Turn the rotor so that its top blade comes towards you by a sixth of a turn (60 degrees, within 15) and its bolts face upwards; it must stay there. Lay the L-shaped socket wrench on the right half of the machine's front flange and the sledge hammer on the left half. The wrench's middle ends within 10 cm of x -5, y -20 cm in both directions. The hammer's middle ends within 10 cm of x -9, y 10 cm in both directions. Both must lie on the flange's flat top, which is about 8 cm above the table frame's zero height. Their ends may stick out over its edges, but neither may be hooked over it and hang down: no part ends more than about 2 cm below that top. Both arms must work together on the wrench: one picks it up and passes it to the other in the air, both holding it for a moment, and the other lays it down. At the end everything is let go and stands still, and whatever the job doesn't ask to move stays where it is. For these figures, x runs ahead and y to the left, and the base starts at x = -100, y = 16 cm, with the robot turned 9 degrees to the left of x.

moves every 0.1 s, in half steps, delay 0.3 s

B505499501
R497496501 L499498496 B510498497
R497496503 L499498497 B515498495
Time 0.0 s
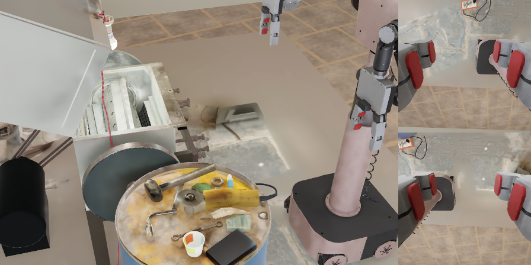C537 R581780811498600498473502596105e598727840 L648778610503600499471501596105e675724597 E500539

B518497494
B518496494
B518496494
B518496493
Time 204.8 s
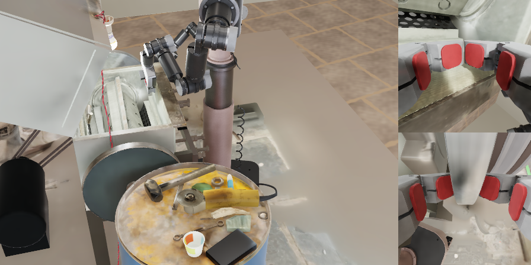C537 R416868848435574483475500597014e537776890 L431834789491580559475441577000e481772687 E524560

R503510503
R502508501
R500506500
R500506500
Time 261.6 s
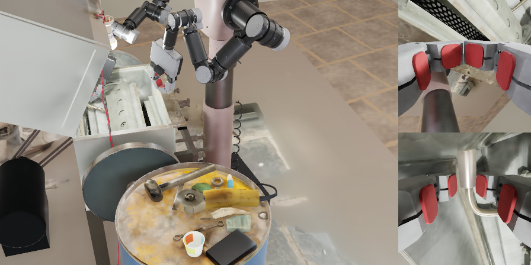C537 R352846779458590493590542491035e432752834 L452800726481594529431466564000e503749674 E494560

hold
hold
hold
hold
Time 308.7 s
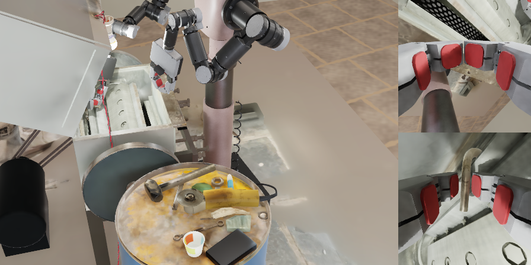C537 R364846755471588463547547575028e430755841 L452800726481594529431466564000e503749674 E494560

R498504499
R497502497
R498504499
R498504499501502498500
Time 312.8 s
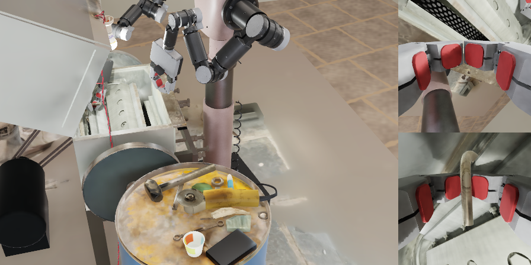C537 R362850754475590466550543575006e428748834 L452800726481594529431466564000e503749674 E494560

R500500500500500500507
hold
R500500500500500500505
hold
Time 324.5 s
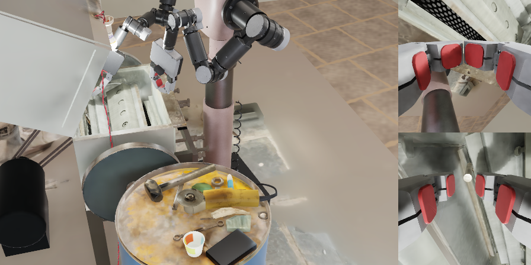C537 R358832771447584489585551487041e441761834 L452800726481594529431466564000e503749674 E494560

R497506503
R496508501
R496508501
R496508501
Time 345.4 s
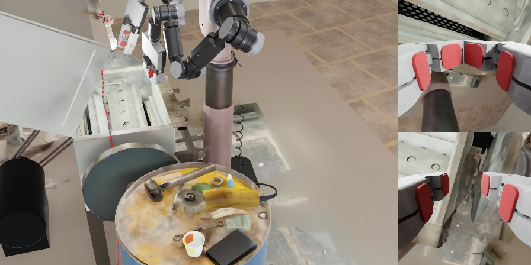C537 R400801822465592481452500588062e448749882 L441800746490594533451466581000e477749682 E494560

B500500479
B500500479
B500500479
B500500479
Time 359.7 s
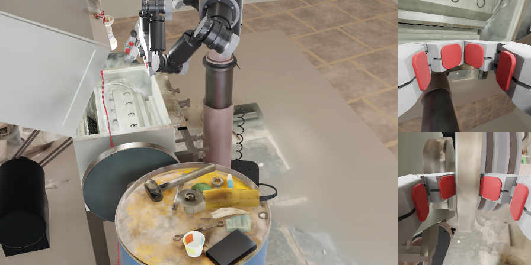C537 R397827842448584485474501597015e492766892 L437800765497594534471466590000e457749695 E524560

R521516507e528516497
R518516504
R517516506499500502500
R518516508
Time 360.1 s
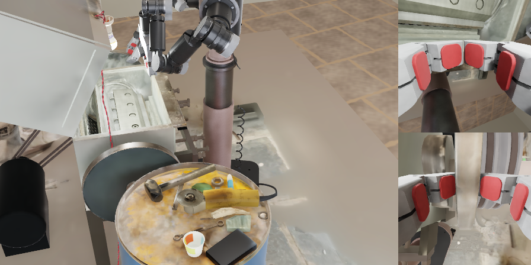C537 R399829843446583485474501597015e498769893 L437800765497594534471466590000e457749695 E524560

R519518507
R517516506499502502500
R517516506
R517518506
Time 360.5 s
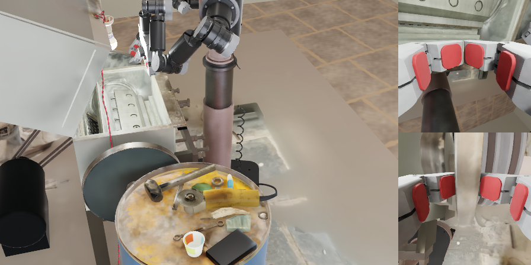C537 R403832844446582485474501596015e503771894 L437800765497594534472466590000e457749695 E524560

R515518505
R515518505499500502500
R515518505e535508504
R517520506
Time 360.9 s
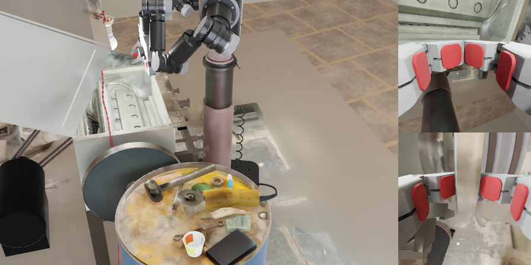C537 R405835845444582485474500597015e508772895 L437800765497594534472466590000e457749695 E524560

R516518503497502501500
R515518505
R515520505
R513520505499502502500
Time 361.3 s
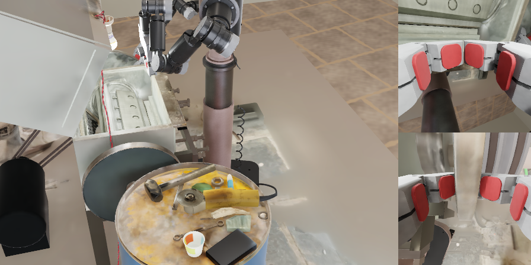C537 R408838846443581484474500597015e513773895 L437800765497594534472466590000e457749695 E524560

R513520505
R515522505
R513520505
R511520504499500502500
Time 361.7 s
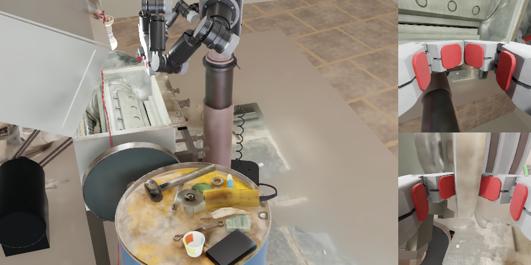C537 R410842846441579484474500597015e519774896 L437800765497594534472466590000e457749695 E524560

R511518504
R513520505
R511522504497502501500
R511522504
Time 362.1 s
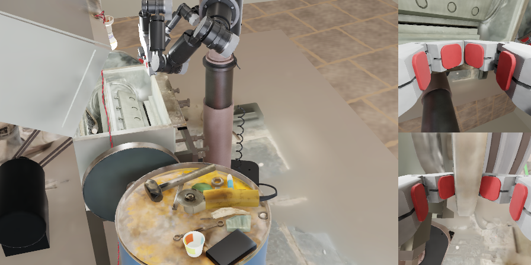C537 R411845847440579484474500597015e522774896 L437800765497594534472466590000e457749695 E524560

R511522506
R509520505499502502500
R509520503
R512522502e511498506
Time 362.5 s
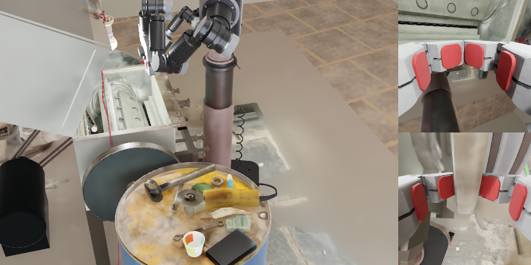C537 R413849847439578483474501597015e527775897 L437800765497594534472466590000e457749695 E524560

R508520503e508498507
R508522503499500502500
R508522503
R508522503
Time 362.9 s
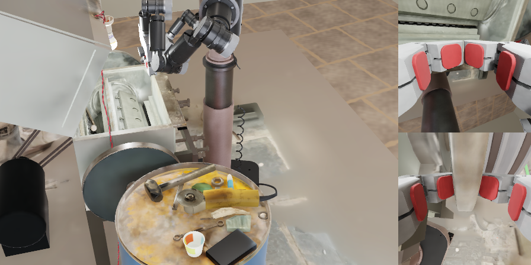C537 R414853848438577483474500597015e529775897 L437800765497594534472466590000e457749695 E524560

R508520503497502501500
R507520504
R508522503
R504520501499502502500
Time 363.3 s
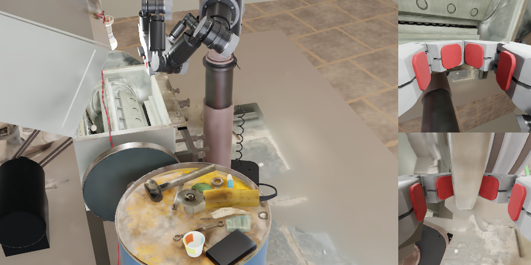C537 R415857848437576483474500596015e532775896 L437800765498594534472466590000e457749695 E524560

R504520501
R506516500
R504512501
R504514501
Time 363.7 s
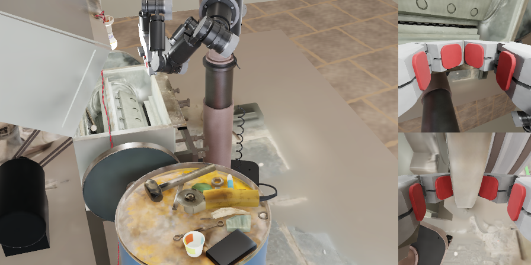C537 R416861848436575483474500597015e534775895 L437800766498594534472466590000e457749695 E524560

R503512503497502501500
R502508501
R504510501
R502510501
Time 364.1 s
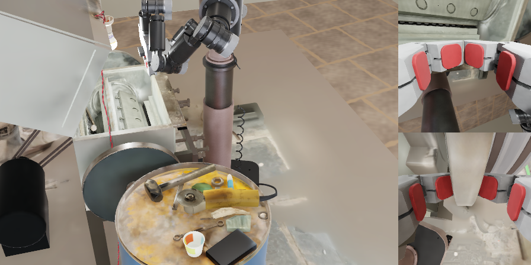C537 R416864848435574483474500597015e536775893 L437800766498594534472466590000e457749695 E524560

R504510501
R504510501
R502508501
R501508503
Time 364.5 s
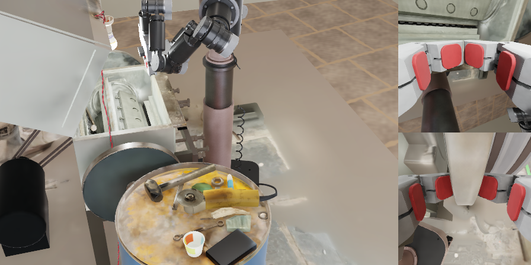C537 R416865848435574483474500597015e537776892 L437800766498594534472466590000e457749695 E524560

R502506501
R502506501499502502500
R502506501
R504508501e498498506
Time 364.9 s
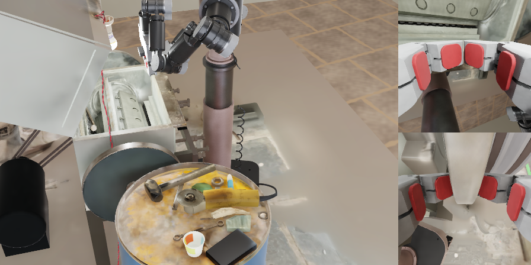C537 R417867849435574483474500597015e537776891 L437800766498594534472466590000e457749695 E524560

R500506500e495498509
R502506501
R502504501
R502506501
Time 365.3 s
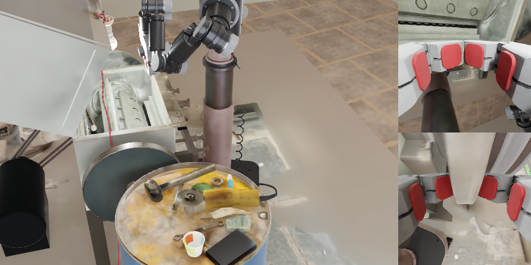C537 R416868849434573483475500597015e537776891 L437800766498594534472466590000e457749695 E524560

R500506500
R500506500
R502504501
R502504501
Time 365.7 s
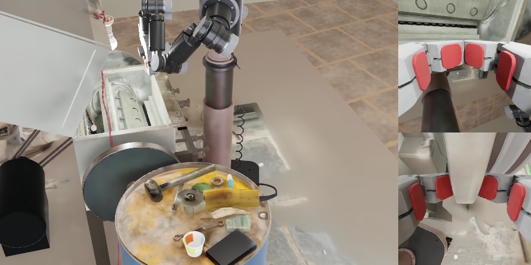C537 R416869849434573483475500597015e537776891 L437800766498594534472466590000e457749695 E524560

R502504501
hold
hold
hold
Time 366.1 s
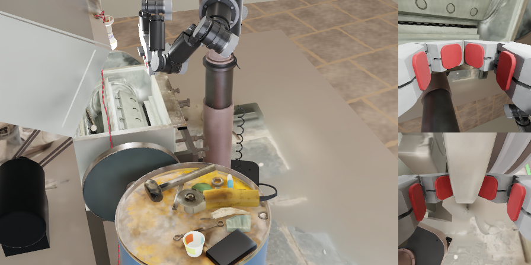C537 R416870849434573483475500597015e537776890 L437800766498594534472466590000e457749695 E524560

hold
R504500501497500501509
R506498502497500501509
R508496503498502499513
R506490500500500500517
R508492501500500500519
R506494502498500499519
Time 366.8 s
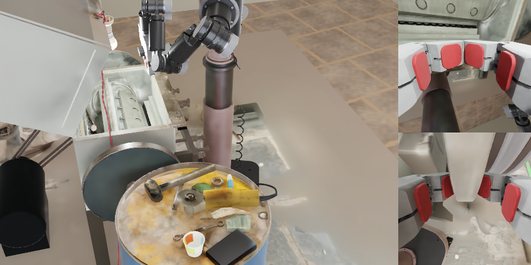C537 R417870849434573482475500597029e538776891 L437800766498594534472466590000e457749695 E524560

R502496501498502499516
R500498500499502502512
hold
hold
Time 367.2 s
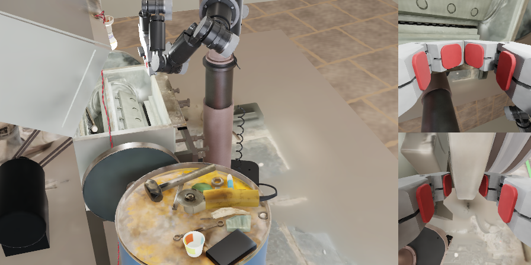C537 R419869849435574482474500597052e538775892 L437800765497594534472466590000e457749695 E524560

hold
hold
hold
hold
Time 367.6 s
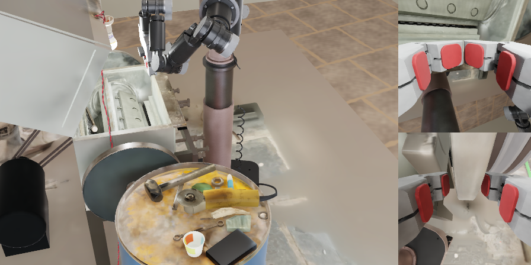C537 R419869848434573483474500597062e539775891 L437800765497594534472466590000e457749695 E524560

R500492500
R499486502501500498500
R499468502501500496500
R500452500502500494500
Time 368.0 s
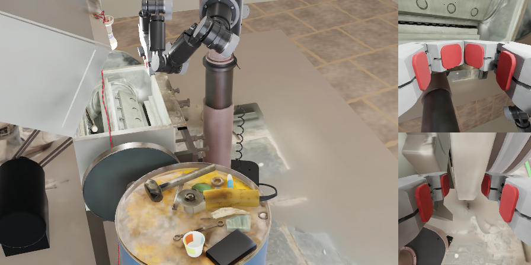C537 R419868849434573483475500597062e539775892 L437800765497594534472466590000e457749695 E524560

R497448497
R493448496499498496500
R491450497500498494500e457492527
R485448495501500496500
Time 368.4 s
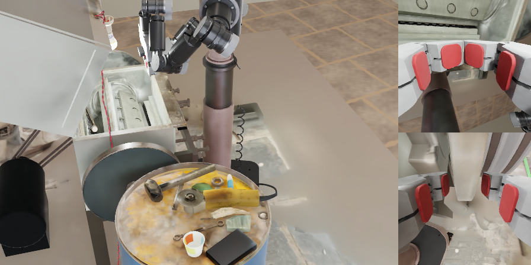C537 R419861849437576484475500597062e535774896 L437800765498594534472466590000e457749695 E524560

R483450494501500496500
R479450493501500496500
R477450494501500496500
R475450492501498496500
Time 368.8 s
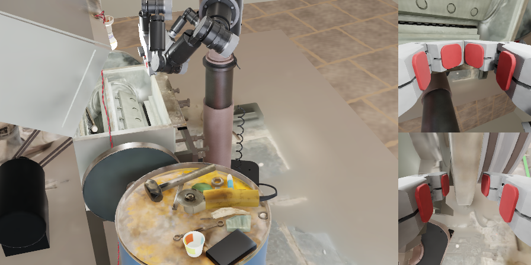C537 R418852849440578484475500597062e529773900 L437800766498594534472466590000e457749695 E524560

R471452492501498496500
R469456492501500496500
R465456490501500496500
R463456490499500496500
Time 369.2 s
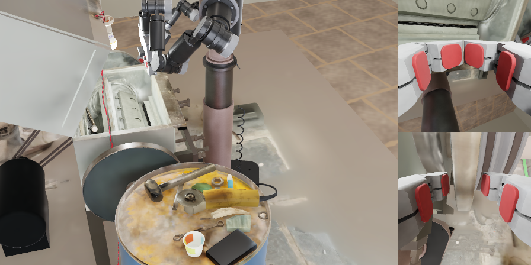C537 R413841848444581485474500597062e516772900 L437800766498594534472466590000e457749695 E524560

R459458490501500496500e443490470
R459462490e445488464
R458464486499500496500
R456466487
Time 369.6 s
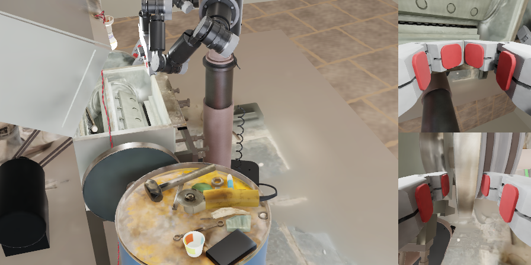C537 R406832846447584486474500597062e503769897 L437800766498594534472466590000e457749695 E524560

R463474490501500498500
R473482493501500496500
R475484494
R477486494
